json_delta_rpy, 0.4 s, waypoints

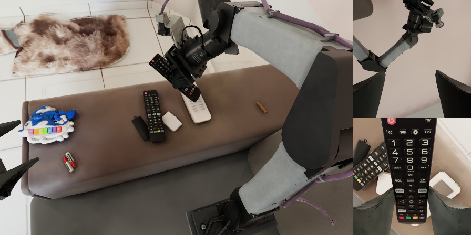R 376 -180 110, 28 47 -84, 72 -68 -14, 45. L 234 169 193, 33 -92 -19, 94 29 19, 72. Camera 55 1 586, 38 -26 -89, -29 -95 16

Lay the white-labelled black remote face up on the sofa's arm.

{"right": {"position": {"x": -31.4, "y": -145.4, "z": -43.8}, "rotation": {"roll": -19.3, "pitch": 9.2, "yaw": -35.7}, "grip": 0.00}, "left": {"position": {"x": 3.9, "y": 1.6, "z": 3.1}, "rotation": {"roll": -0.8, "pitch": 0.0, "yaw": 0.7}}}
